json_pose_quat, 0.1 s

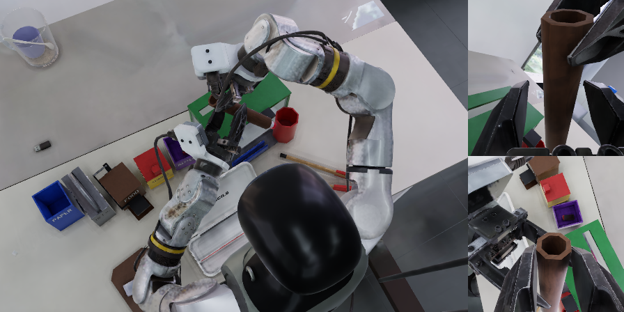R 298 -45 285, 11 49 -87, 95 -30 -4, 24. L 291 -66 253, 63 -77 15, -69 -45 56, 44. Camera -51 124 968, 34 -19 -92, -49 -87 0
{"right": {"position": [0.298, -0.045, 0.285], "rotation": [0.169, -0.781, -0.569, -0.194], "gripper": 0.024}, "left": {"position": [0.291, -0.066, 0.253], "rotation": [0.514, 0.644, -0.093, 0.560], "gripper": 0.044}}

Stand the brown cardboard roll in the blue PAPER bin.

{"right": {"position": [0.298, -0.044, 0.285], "gripper": 0.000}, "left": {"position": [0.291, -0.066, 0.254], "rotation": [0.514, 0.643, -0.093, 0.560]}}
